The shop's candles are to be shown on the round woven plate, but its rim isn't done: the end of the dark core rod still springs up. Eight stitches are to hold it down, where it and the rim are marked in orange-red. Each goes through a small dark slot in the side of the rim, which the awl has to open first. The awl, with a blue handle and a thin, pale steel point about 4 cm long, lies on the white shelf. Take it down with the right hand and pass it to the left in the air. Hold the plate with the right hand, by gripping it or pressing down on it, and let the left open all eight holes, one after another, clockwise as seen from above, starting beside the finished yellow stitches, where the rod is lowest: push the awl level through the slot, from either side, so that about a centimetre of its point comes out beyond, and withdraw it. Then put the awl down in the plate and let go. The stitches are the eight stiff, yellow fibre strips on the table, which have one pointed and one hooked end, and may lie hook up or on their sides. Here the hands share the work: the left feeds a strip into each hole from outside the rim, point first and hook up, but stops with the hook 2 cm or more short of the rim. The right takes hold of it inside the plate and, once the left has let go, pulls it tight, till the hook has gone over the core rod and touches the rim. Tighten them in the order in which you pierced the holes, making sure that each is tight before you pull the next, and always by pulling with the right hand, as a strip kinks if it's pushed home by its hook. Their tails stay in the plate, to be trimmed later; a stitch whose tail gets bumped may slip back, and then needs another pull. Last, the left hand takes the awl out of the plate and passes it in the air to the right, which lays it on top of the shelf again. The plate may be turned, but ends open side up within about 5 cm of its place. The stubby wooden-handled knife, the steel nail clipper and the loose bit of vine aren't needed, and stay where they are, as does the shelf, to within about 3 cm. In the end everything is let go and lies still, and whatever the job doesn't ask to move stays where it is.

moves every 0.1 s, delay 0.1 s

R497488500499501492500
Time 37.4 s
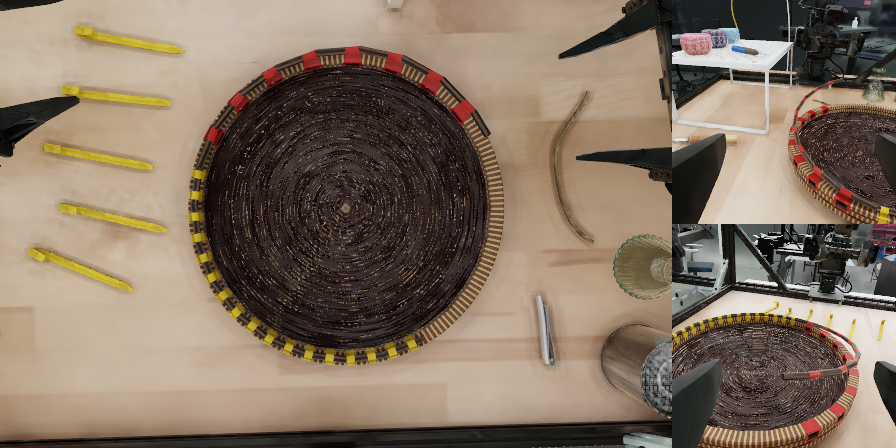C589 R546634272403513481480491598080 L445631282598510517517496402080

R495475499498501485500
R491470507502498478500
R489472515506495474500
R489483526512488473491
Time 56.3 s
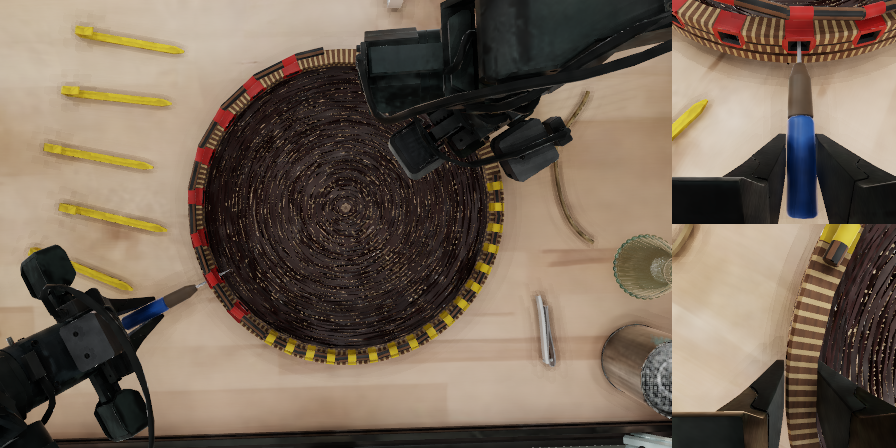C589 R533670271511598484417500445014 L452668225556577531548500412015

hold
hold
L492500495
L483500491501499500490
L479500490500500500490
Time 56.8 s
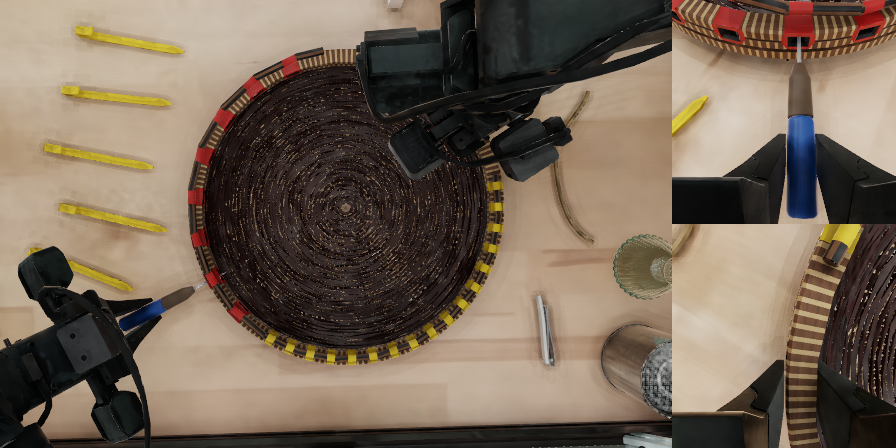C589 R533670271511598484417500445014 L449668223556577531548501412015

L479500492
L478501510500508500490
L477501527500515500490
L484502538501519500490
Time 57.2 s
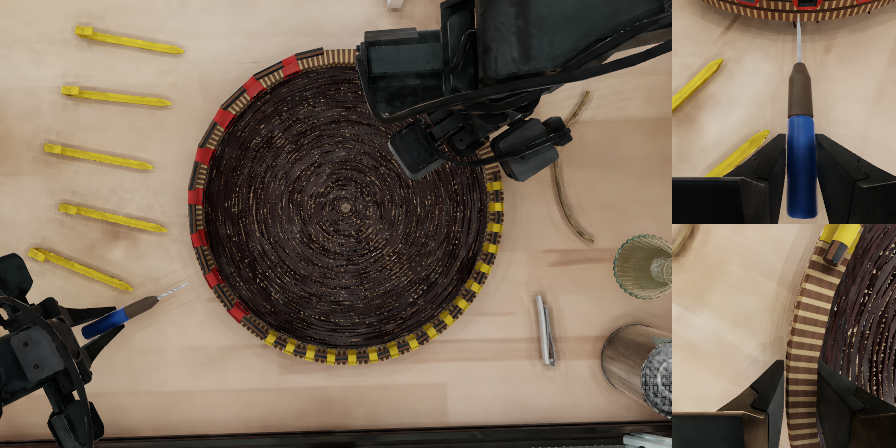C589 R533670271511598484417500445014 L440668227558577526539501408015

L492501540501518500490
L502501527500511499490
L508500512500505500490
L515499504
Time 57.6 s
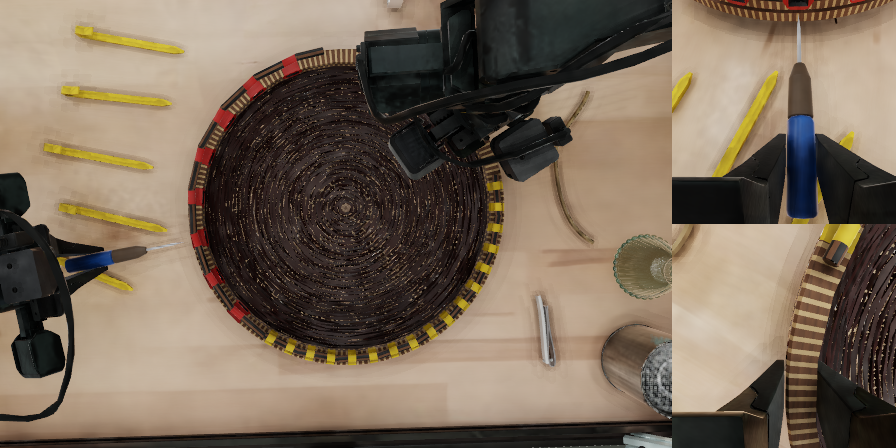C589 R533670271511598484417500445014 L439668237562577516523502403015

L518499504
L518499503
L515500503
L509500502
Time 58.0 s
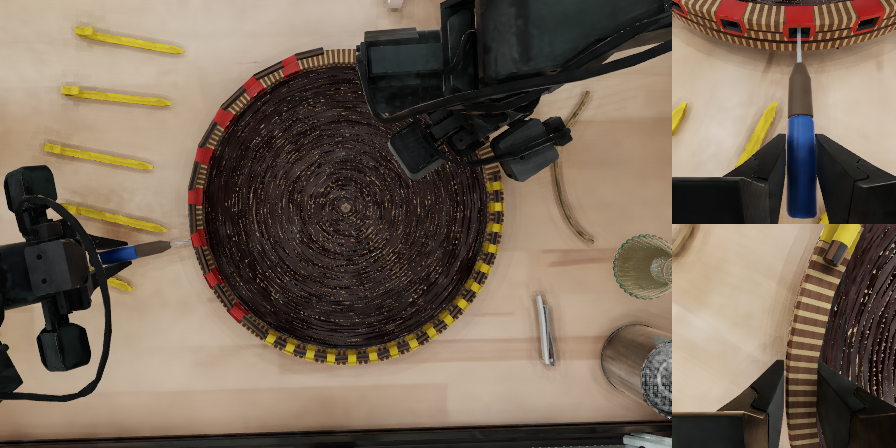C589 R533670271511598484417500445014 L446668239562577515523501403015

L504500501
hold
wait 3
L491500497
L482501496500499499490
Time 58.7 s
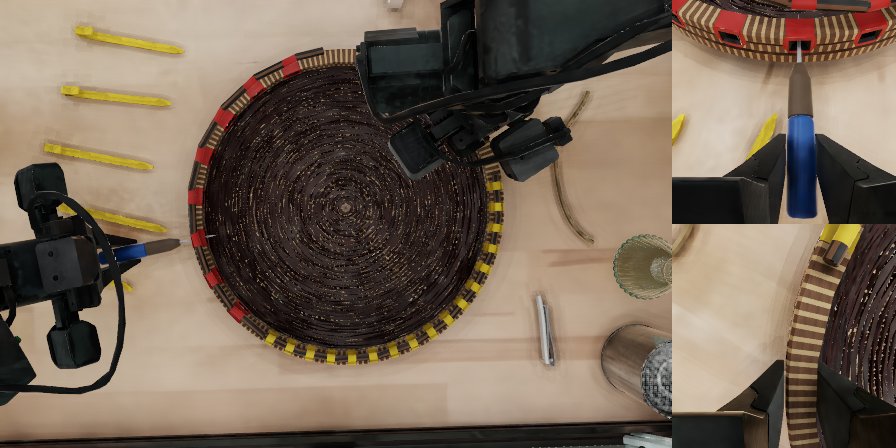C589 R533670271511598484417500445014 L446668239562577515522501403015

L477501497
L478500499500500500490
L481500517501508500490
L484501533501515500490
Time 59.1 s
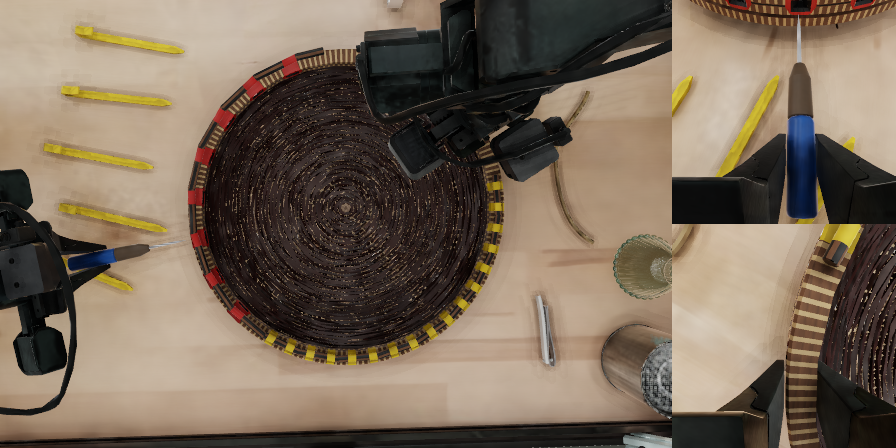C589 R533670271511598484417500445014 L437668240563577513521500402015

L495501542501519500490
L503500542501519499490
L509499526501512499490
L512499509500505499490
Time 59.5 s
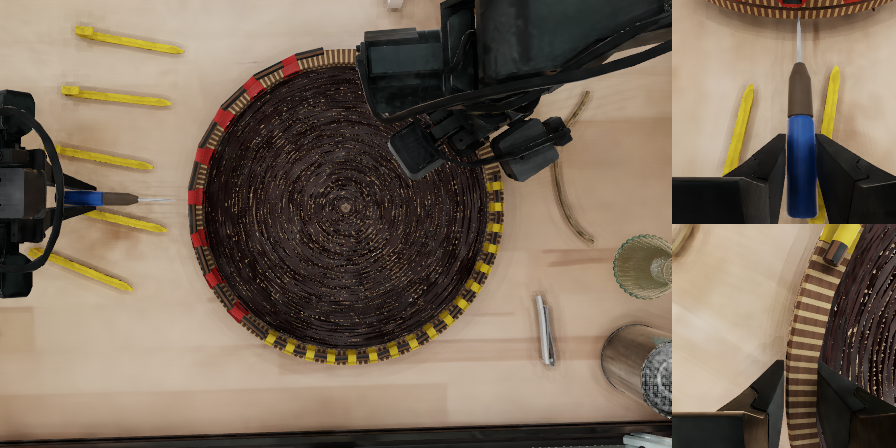C589 R533670271511598484417500445014 L437668255564577499495503400015

L517498500
L519499499
L517499499
L515499499
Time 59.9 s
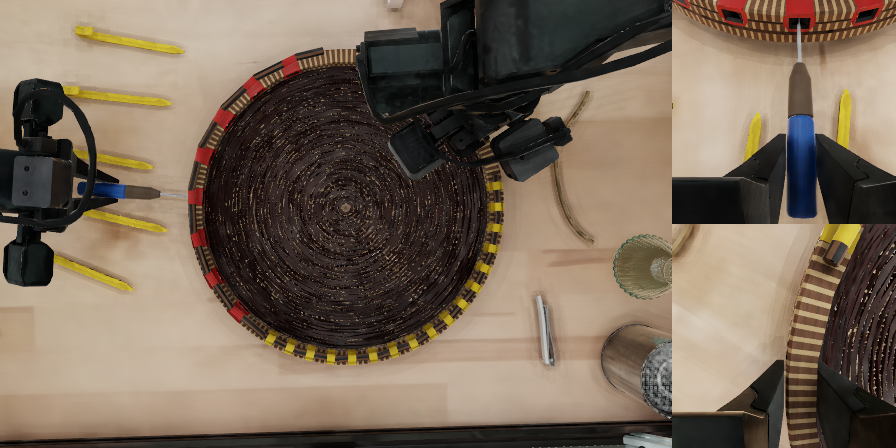C589 R533670271511598484417500445014 L444668255564577498496501400014

L510500499
L505500499
hold
hold
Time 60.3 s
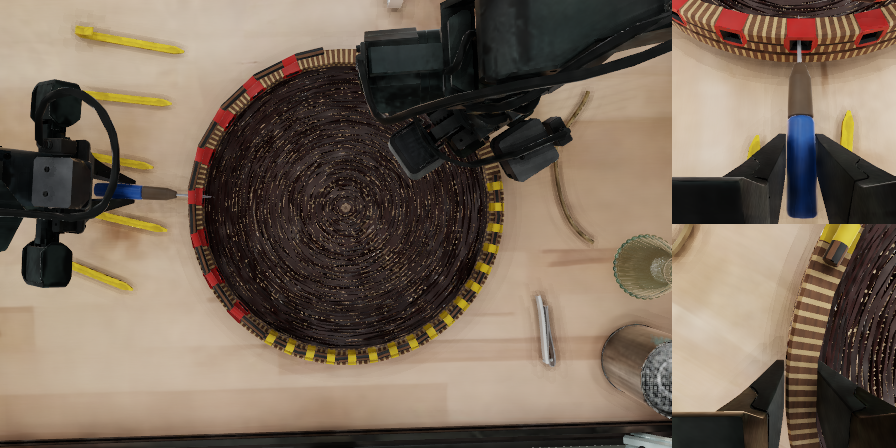C589 R533670271511598484417500445014 L446668254564577498496500400015

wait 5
L491500501
L482499501500501501490
L477500503
L477501504
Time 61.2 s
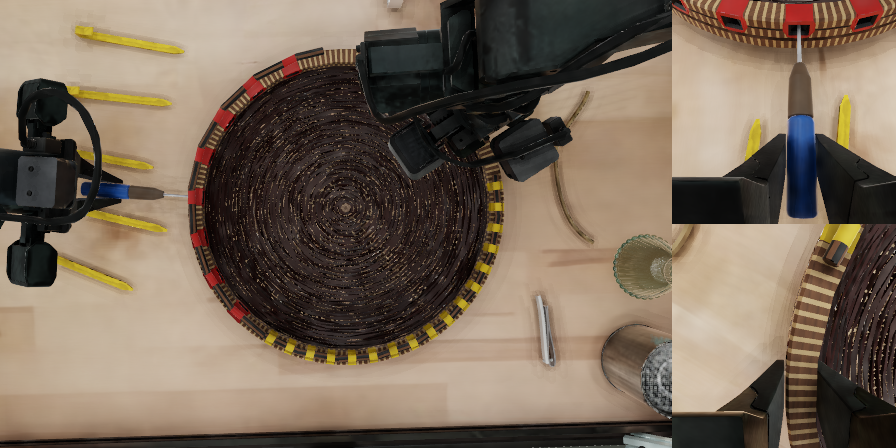C589 R533670271511598484417500445014 L441667255564577497495500400015

L486501521501508500490
L494501537501516500490
L505501542502521500490
L513500538501520500490
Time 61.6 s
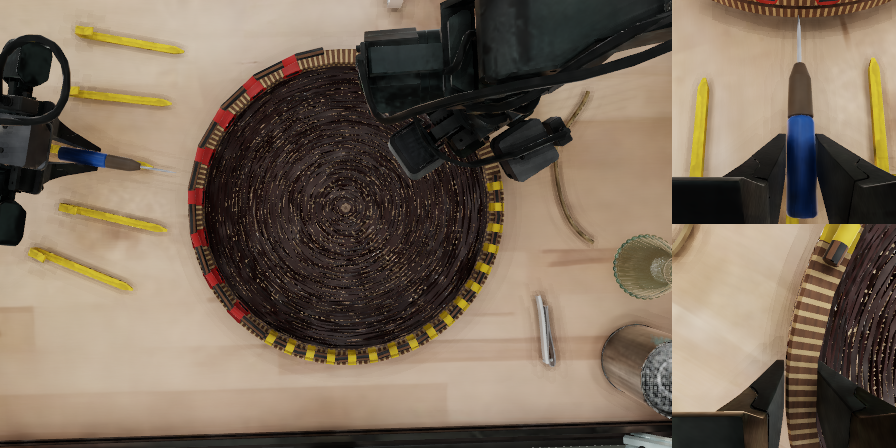C589 R533670271511598484417500445014 L437668265562577489482501402015

L516498522500512499490
L515498505500505499490
L516500497
L518500494
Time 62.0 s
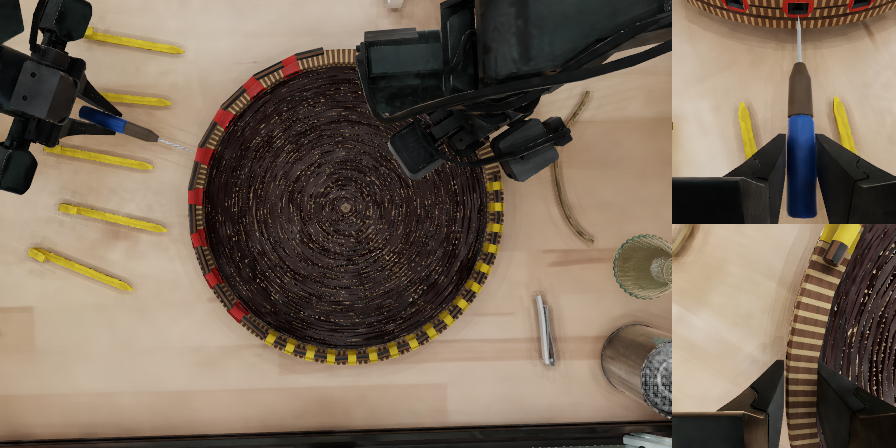C589 R533670271511598484417500445014 L444668272560577480469500405015

L516499494
L514499495
L508500497
L504500498
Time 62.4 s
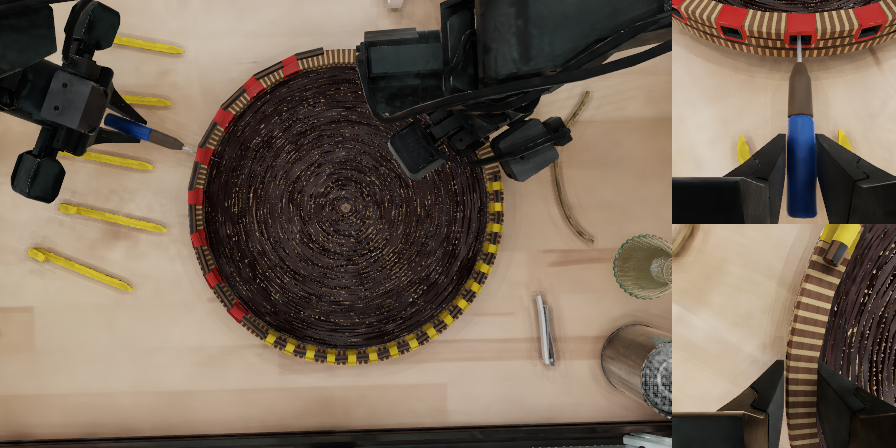C589 R533670271511598484417500445014 L449668269560577480468501405015

hold
hold
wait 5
L492500503
L482501507
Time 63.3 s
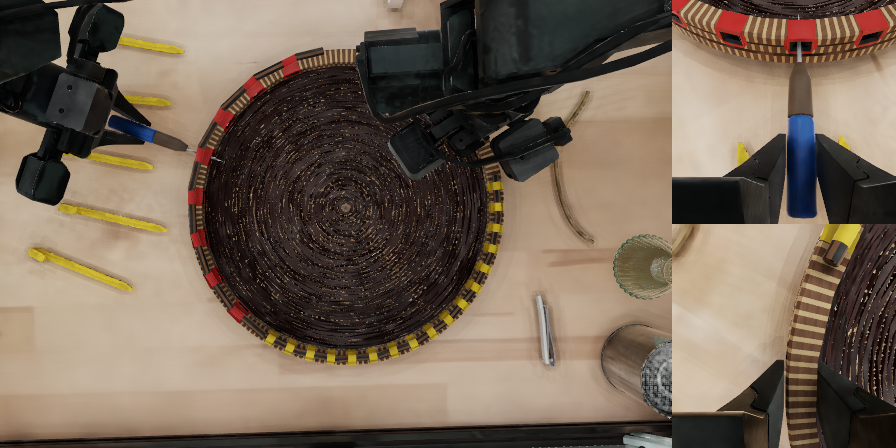C589 R533670271511598484417500445014 L449667270561577480469501405015

L478501509
L479500509500502500490
L491500523500509500490
L503501536500516500490
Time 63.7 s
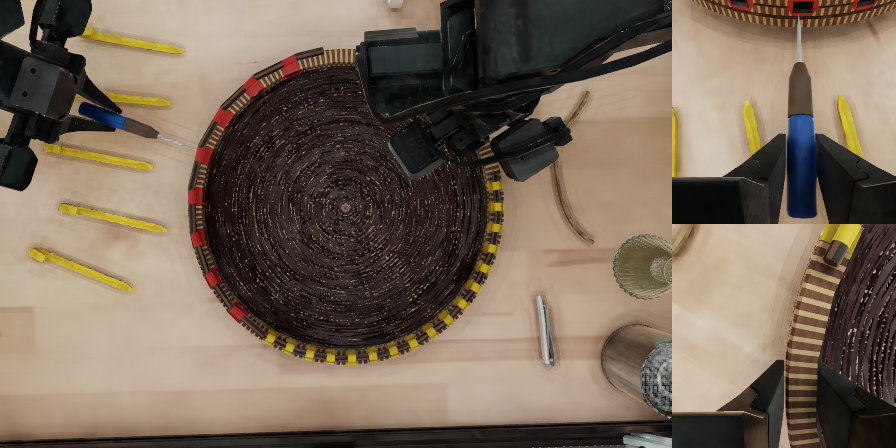C589 R533670271511598484417500445014 L441668275559578478466499406015

L518499538501519499490
L524500533501519499490
L521500516500512500490
L515499502500505500490
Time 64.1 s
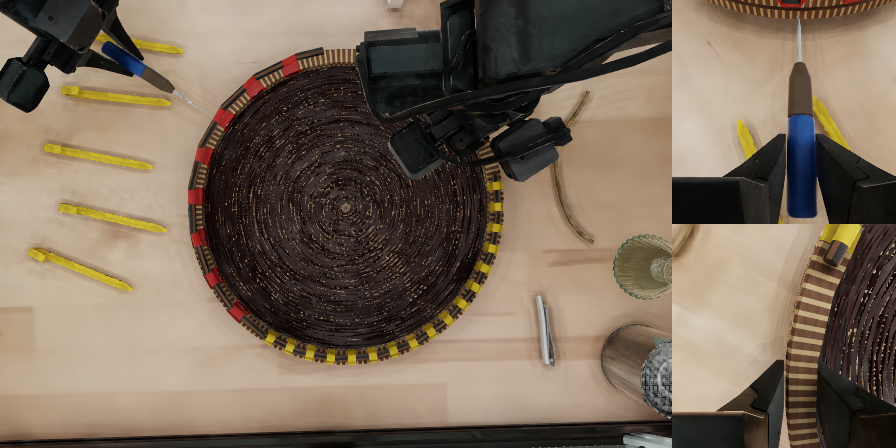C589 R533670271511598484417500445014 L449668288554577465443502418015

L513500491
L516499490
L514500490
L511500491
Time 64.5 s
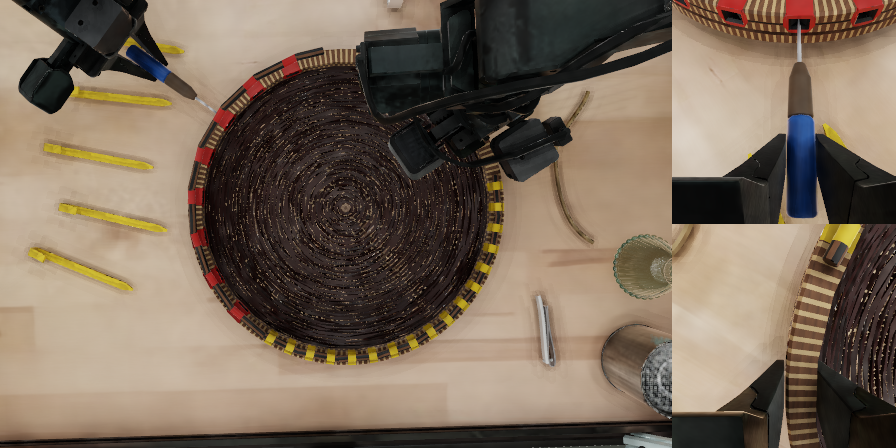C589 R533670271511598484417500445014 L454668285553577464443500418015

L507500495
L504500498
hold
hold
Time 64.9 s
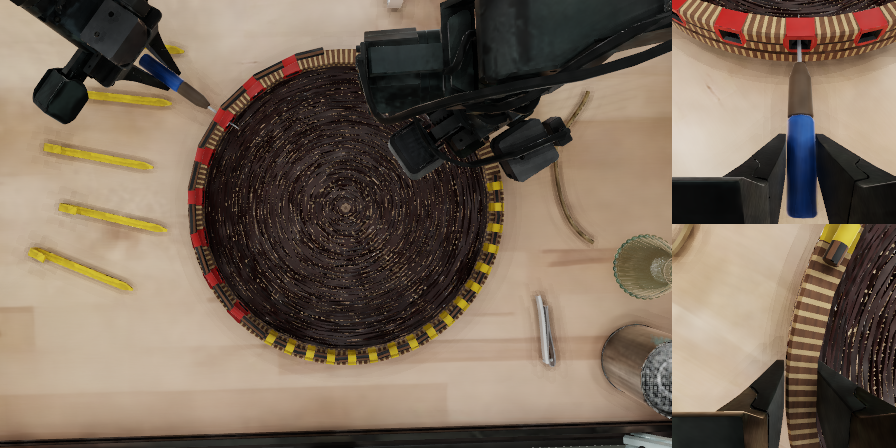C589 R533670271511598484417500445014 L456668283552577464443500418015

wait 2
L493500505
L485501511
L482501515499501499490
L482500516
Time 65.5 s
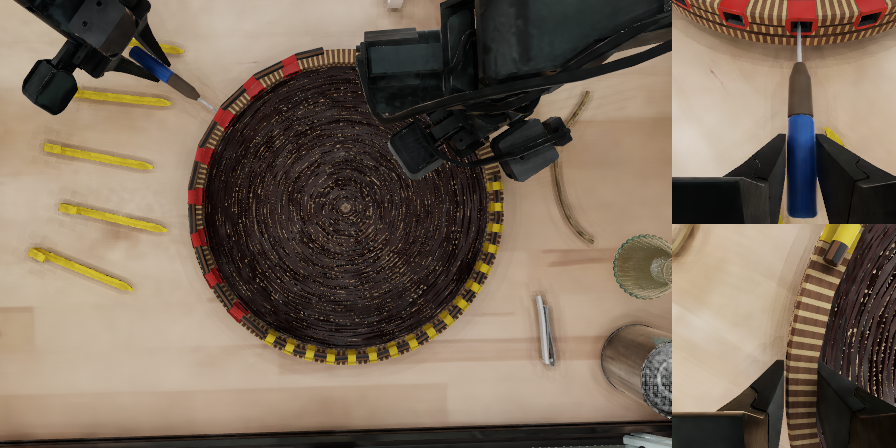C589 R533670271511598484417500445014 L452668287553577464444500417015

L499499524500509500490
L513500533501516501490
L527498532501519499490
L532499525500518500490
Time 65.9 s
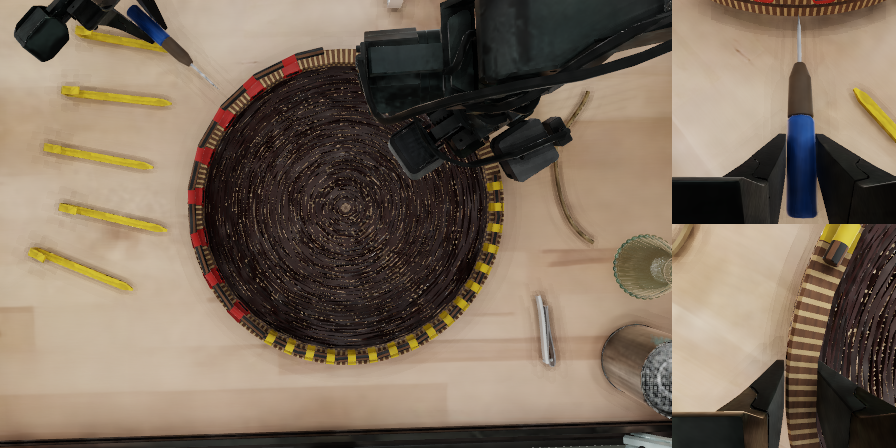C589 R533670271511598484417500445014 L455668298546577455430501429015

L526498509500511500490
L515499498500505500490
L511500489
L513499486
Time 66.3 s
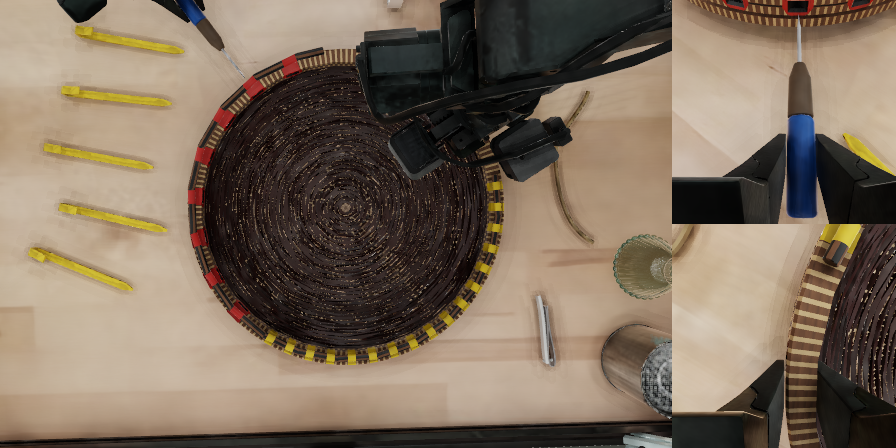C589 R533670271511598484417500445014 L463668299541577450423500437015

L511500486
L509500488
L505500493
L503500497
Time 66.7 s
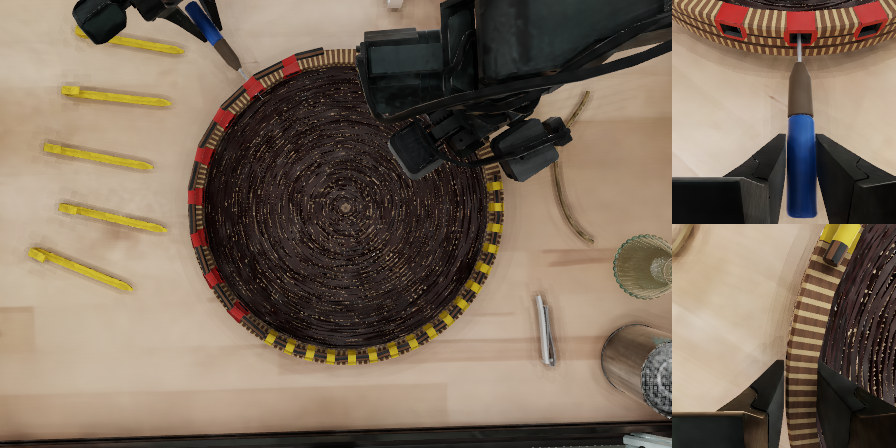C589 R533670271511598484417500445014 L467668294541577450423500437015

L501500499
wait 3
L494499507
L489499513501500500490
L487499519
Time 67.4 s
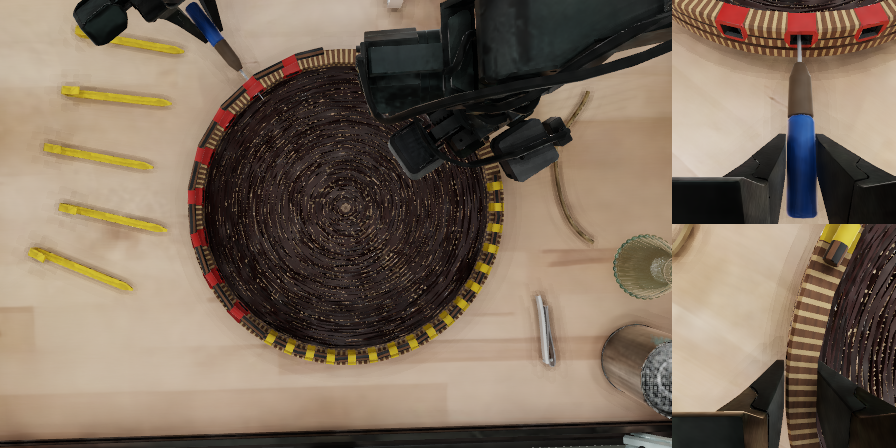C589 R533670271511598484417500445014 L466668295541577451423500436015

L488500519501501501490
L506499523500509501490
L522499527500516500490
L534498523501519500490
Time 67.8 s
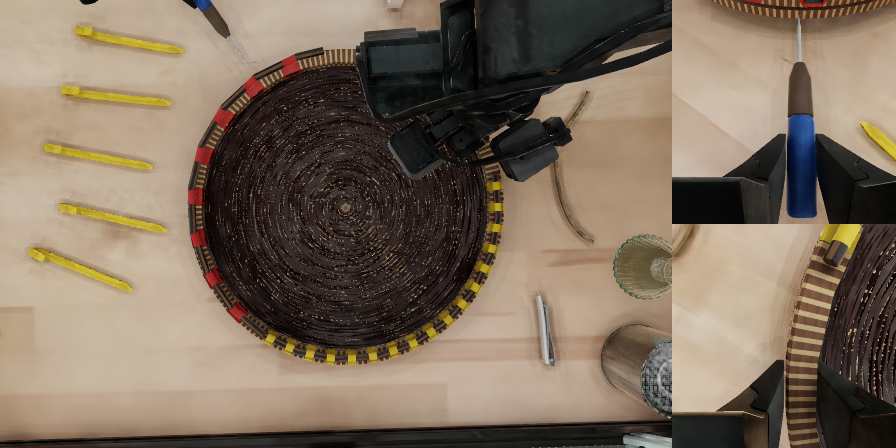C589 R533670271511598484417500445014 L467668306535577447416500445015

L538498515500518500490
L527499502500512500490
L513500493500505500490
L508500487
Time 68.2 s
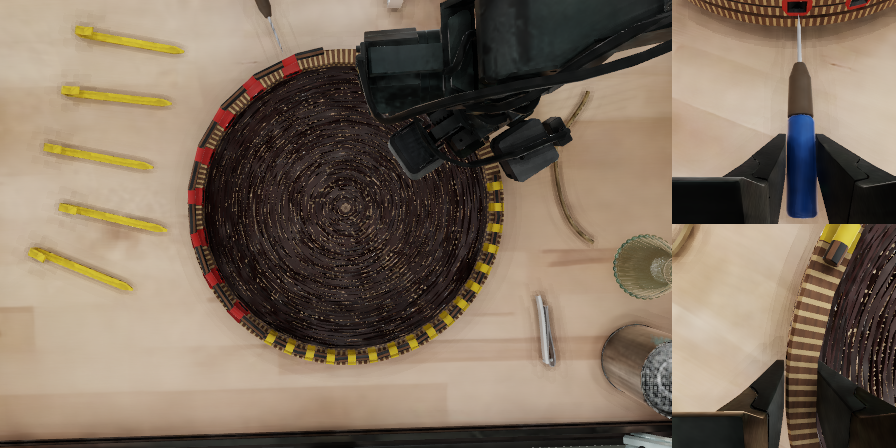C589 R533670271511598484417500445014 L477668308526577442408501461015

L508500483
L507501483
L506500487
L503499491
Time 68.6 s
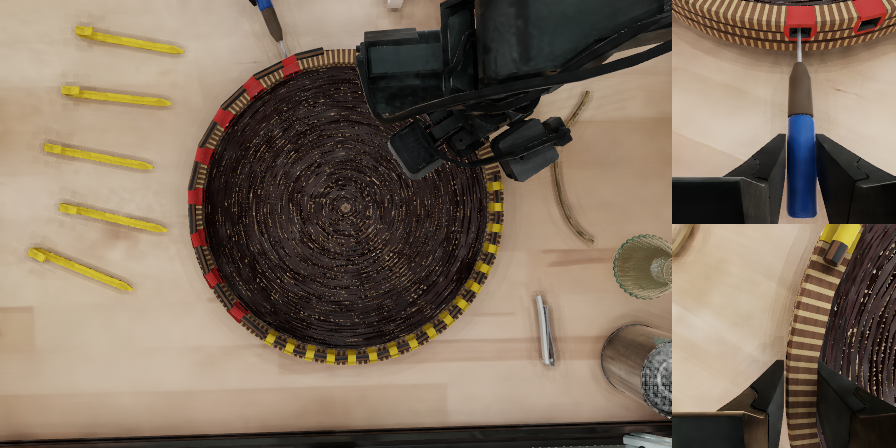C589 R533670271511598484417500445014 L480668303525578442408500461015

L502499496
L501499498
hold
hold
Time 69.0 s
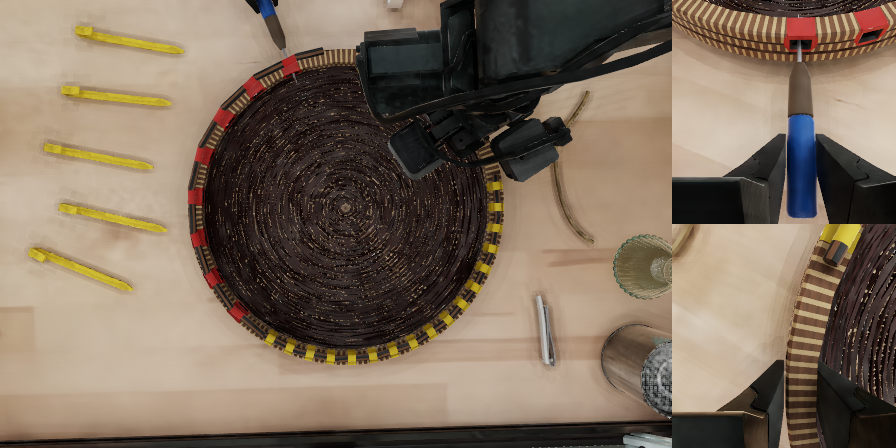C589 R533670271511598484417500445014 L480668301525578442408500460015

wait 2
L497501508
L493500517
L492499523
L491500523
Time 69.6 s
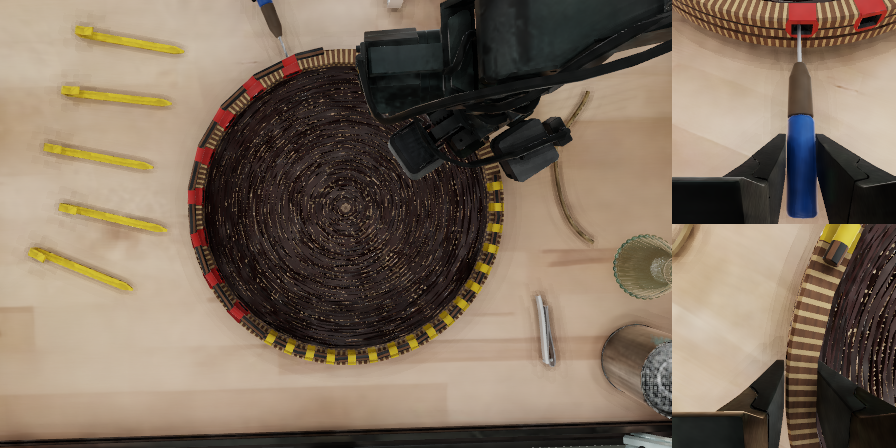C589 R533670271511598484417500445014 L479668305526577442408501460015

R501499500500501500525 L487491515501498500490
R501499500500501500525 L483481507501495501490
R500498500500500500520 L474471493500489501490
R500496499 L467465484499484500490
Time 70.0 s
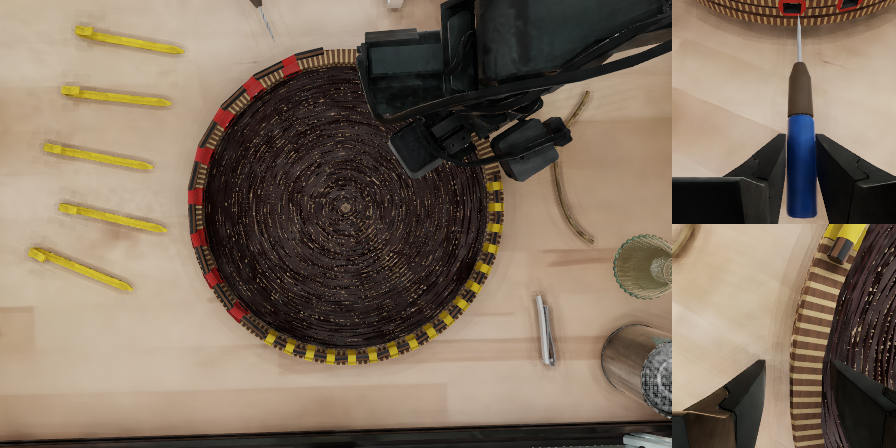C589 R533670271511598485416501445035 L473662310528578444410500456015

R500488499 L465463476499482499490
R500480500 L467464474500481499490
R501476499499505501500 L491476468500482500490
R503477498498510501500 L514486464499484500490
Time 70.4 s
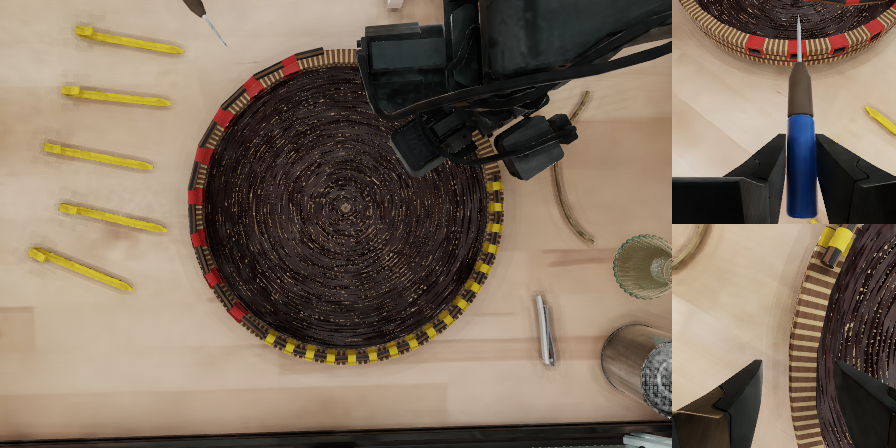C589 R533664271511598485416501446037 L461647299543578454426500433015

R506482496496522503500 L530495461499485500490
R509485495495532504500 L536497462500486499490
R511491494494536504500 L541498460500485499490
R511494495494534504500 L542498458499484499490
